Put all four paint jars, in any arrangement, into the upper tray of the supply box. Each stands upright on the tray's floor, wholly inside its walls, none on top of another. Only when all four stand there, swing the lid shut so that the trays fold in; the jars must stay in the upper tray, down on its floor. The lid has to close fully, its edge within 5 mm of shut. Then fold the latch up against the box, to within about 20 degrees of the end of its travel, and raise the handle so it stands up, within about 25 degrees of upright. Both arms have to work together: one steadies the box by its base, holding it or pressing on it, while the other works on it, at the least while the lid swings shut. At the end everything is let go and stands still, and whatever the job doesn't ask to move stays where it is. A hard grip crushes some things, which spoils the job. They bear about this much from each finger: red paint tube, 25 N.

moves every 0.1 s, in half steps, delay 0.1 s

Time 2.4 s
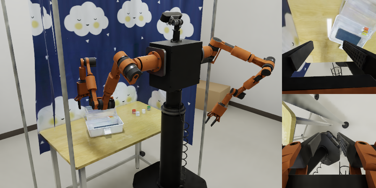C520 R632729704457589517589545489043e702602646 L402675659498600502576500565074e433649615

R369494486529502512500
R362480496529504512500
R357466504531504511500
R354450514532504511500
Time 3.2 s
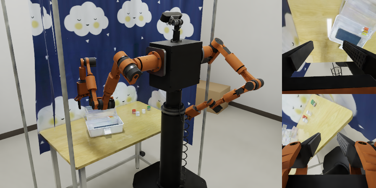C520 R572714706446563556580559511043e671619621 L402675659498600502576500565074e433649615

R479484502
R500496500
R500496500
R498496501
R498496501
hold
R490502508504496498500e491508499
R466512527512490493500e467536505
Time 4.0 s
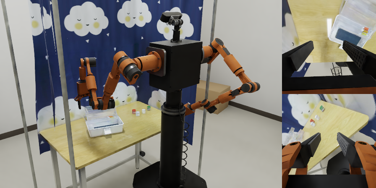C520 R565710707445558560579560514043e663623619 L402675659498600502576500565074e433649615

R433524553524482484500e437568515
R402530577529478482500e409592526
R378530593534474478500e387602541
R359524600535472475500e368598552
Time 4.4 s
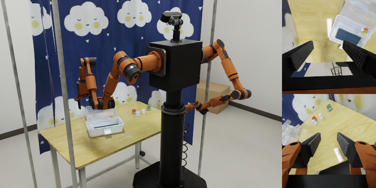C520 R549716720444554562582544536043e649636623 L402675659498600502576500565074e433649615

R347516601534472473500e357586562
R346504595531472475500e357568567
R354492581527474476500e367546565
R370482564522480480500e385528557
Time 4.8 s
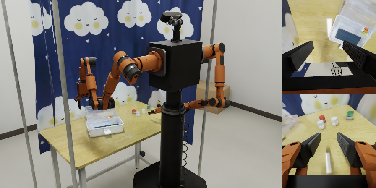C520 R517719740441551562577514562043e620653635 L402675659498600502576500565074e433649615

R400480545517484484500e412514544
R439482529510490492500e447506528
R477492512e479502511
R496498502
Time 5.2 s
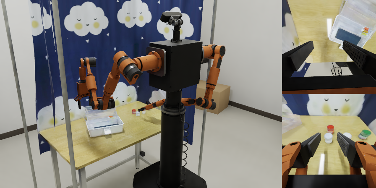C520 R499716748439550562571500570043e604657644 L402675659498600502576500565074e433649615

hold
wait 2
R482524518499498498510
R463548537499498498510
R469540534502500499508
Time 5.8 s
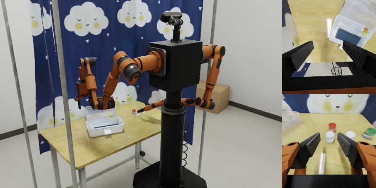C520 R496721750439551560570501571048e602658647 L402675659498600502576500565074e433649615

R479526524
R486514514
R493508509
R497504503500500500469
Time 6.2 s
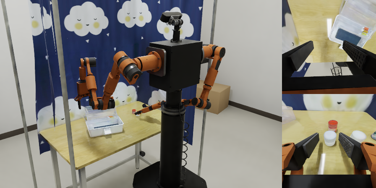C520 R492726754439551561570500571052e598660654 L402675659498600502576500565074e433649615

R500500500500500500469
R500500500500500500478
R500500500500500500490
R500500500500500500490
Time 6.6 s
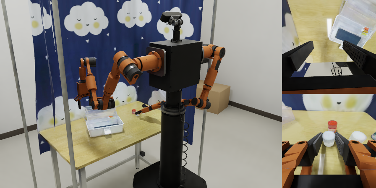C520 R492726754439551561570500571032e598660654 L402675659498600502576500565074e433649615

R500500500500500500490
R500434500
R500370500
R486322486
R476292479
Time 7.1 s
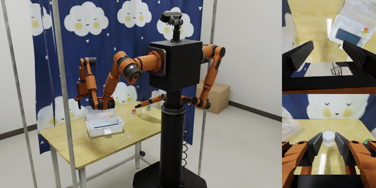C520 R491707755439551561571501570032e597658650 L402675659498600502576500565074e433649615

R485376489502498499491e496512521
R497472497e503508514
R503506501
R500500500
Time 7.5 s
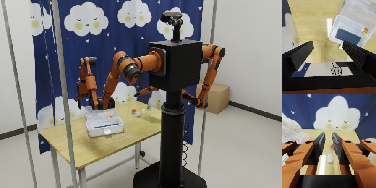C520 R489685753439551561570500571019e597660652 L402675659498600502576500565074e433649615

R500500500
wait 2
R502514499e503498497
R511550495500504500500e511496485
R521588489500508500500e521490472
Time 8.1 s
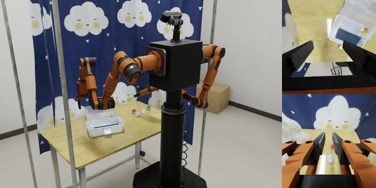C520 R489688753439550561571500571019e598659651 L402675659498600502576500565074e433649615

R531610476499506498500e524488464
R536610466500504500500e526486463
R534594462500504500500e522486469
R523560471e513490479
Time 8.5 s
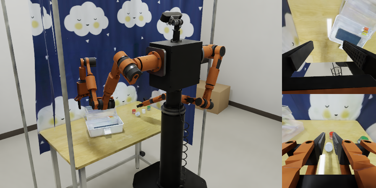C520 R495710747442551564574500568019e602657645 L402675659498600502576500565074e433649615

R507522486e505496491
R501502497
hold
hold
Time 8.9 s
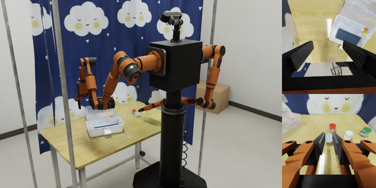C520 R498716744443551564574500567019e604656643 L402675659498600502576500565074e433649615

hold
R491516510
R481530523
R481520523
R485508517
R488502513
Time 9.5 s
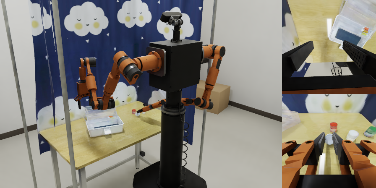C520 R494720747442551564574500567019e601658647 L402675659498600502576500565074e433649615

R488498513
R490498513
R493496509e506514521
R497494503501502502515e516514517
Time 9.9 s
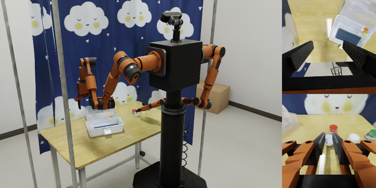C520 R492720750442551564574501567019e599659649 L402675659498600502576500565074e433649615

R503492501504500498515
R508490493501500497527
R511490489500500500519
R506496493500500500513e520510507
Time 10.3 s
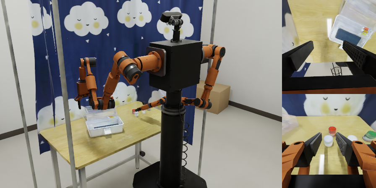C520 R493717751443550565575500566043e601660651 L402675659498600502576500565074e433649615

Re513510512
hold
hold
hold
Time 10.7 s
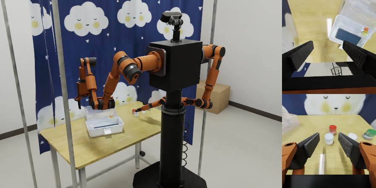C520 R493718749443551565575500566049e603661651 L402675659498600502576500565074e433649615

R492514512500502500505
R481528523500506500505
R479528524
R480524519e489514537
R488518513e504520537
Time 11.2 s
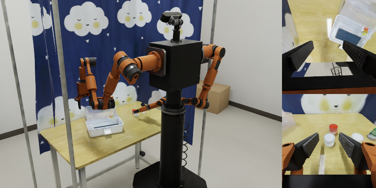C520 R490723753445551566577501564052e597660653 L402675659498600502576500565074e433649615

R496508510
R497502503500500500469
R500502500500500500469
R500500500500500500478
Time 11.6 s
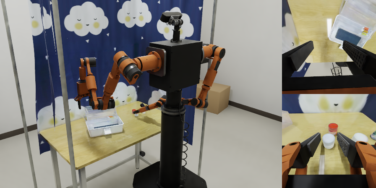C520 R489725755445551566577500564038e597662658 L402675659498600502576500565074e433649615

R500500500500500500491
R500500500500500500491
R500500500500500500491
R500456500
R500412500
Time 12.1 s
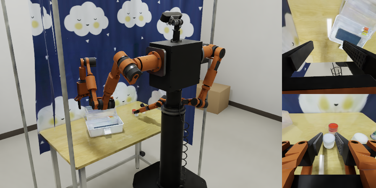C520 R489723755445551566577500564032e598662658 L402675659498600502576500565074e433649615

R487378490e516510508
R476358479e497504508
R484416487
R497480497
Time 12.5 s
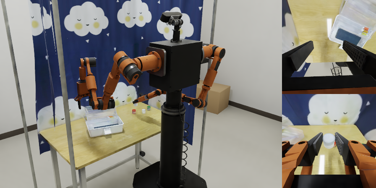C520 R486698753445550566577500564032e599664659 L402675659498600502576500565074e433649615

hold
hold
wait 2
R478496494500494500490e490500508
R425484481497482499490e464500528
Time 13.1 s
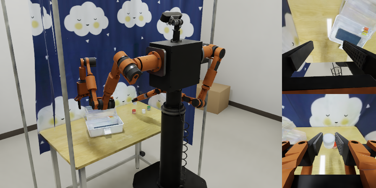C520 R485697752444551566576500565032e597663660 L402675659498600502576500565074e433649615

R371464464497468499490e435494548
R347444452499460503490e424488557
R363440450500464504490e430484552
R412454464502476504490e453488534
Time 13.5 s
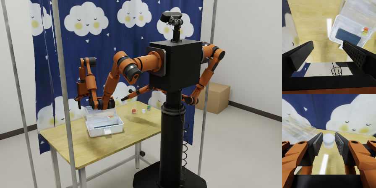C520 R459690744430552550558500581032e586662668 L402675659498600502576500565074e433649615

R466480486501490502490e481494512
R493494499
hold
hold
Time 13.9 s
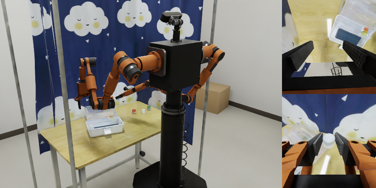C520 R451685741426550545552500586032e581660672 L402675659498600502576500565074e433649615

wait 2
R488502496500498500490e493498505
R455504484500488500490e479494522
R418504469500478500490e462488544
R398502462499474503490e449482560
R394498463501472502490e443474566
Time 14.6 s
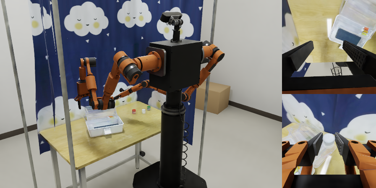C520 R439687736422551535541500591032e575658678 L402675659498600502576500565074e433649615

R401496469500474500490e441466567
R417494477500478500490e447464560
R439492488500484500490e461470546
R465494495500492500490e476480527
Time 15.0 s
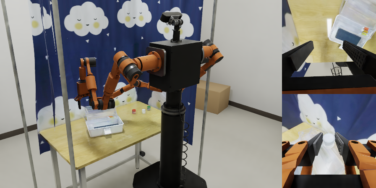C520 R420688729417551520524500597032e564652691 L402675659498600502576500565074e433649615

R487496499e493494509
R496498500
hold
hold
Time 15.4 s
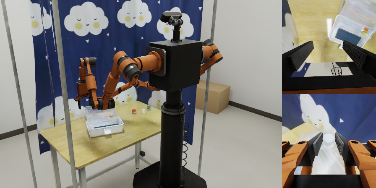C520 R416687729416551518522500598032e561650694 L402675659498600502576500565074e433649615

hold
R497534499
R493572499499498503490
R494552500e502502532
R497524503
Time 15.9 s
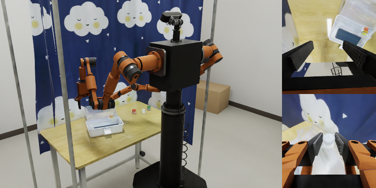C520 R415696728415551517520501598032e561650696 L402675659498600502576500565074e433649615

R497508503502500499514
R498502501500500500510
R500500500500500500507
hold
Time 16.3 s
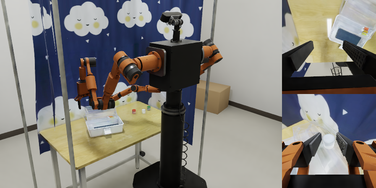C520 R415698729415550517521501598040e562650698 L402675659498600502576500565074e433649615

hold
hold
R514456497
R528412495
R518448497e517514504
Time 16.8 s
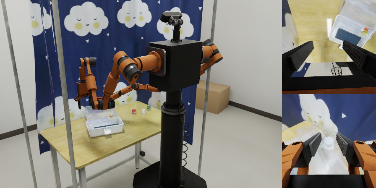C520 R417690728415550518520500598040e563651697 L402675659498600502576500565074e433649615

R504490498e507506517
R502502504
hold
hold
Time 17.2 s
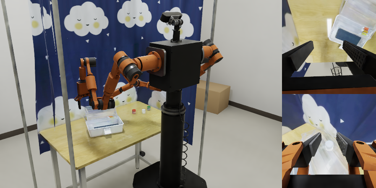C520 R418686728415550518521501598040e565653696 L402675659498600502576500565074e433649615

R509500507499506503500e506506489
R534500530492518507500e524518462
R574508565487534510500e544528433
R629532610484550509500e560532409
R694564648486564502500e573528393
